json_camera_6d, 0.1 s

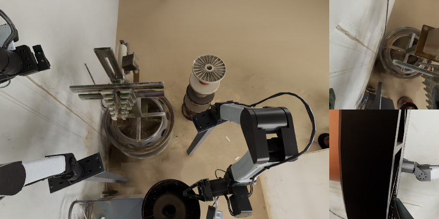R 85 309 688, -95 24 18, -24 -26 -94, 23. L -399 -122 545, -18 -7 98, 93 -34 14, 98. Camera 1721, 0 -39 -92
{"right": {"position": [0.085, 0.309, 0.688], "rotation": [0.181, 0.935, -0.305, -0.239, -0.259, -0.936], "gripper": 0.023}, "left": {"position": [-0.399, -0.122, 0.545], "rotation": [-0.319, -0.939, -0.129, 0.931, -0.336, 0.143], "gripper": 0.098}}

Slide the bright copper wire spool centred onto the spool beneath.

{"right": {"position": [0.132, 0.336, 0.664], "rotation": [0.223, 0.879, -0.422, -0.286, -0.354, -0.890], "gripper": 0.000}, "left": {"position": [-0.399, -0.122, 0.545], "rotation": [-0.319, -0.939, -0.129, 0.931, -0.336, 0.143], "gripper": 0.098}}
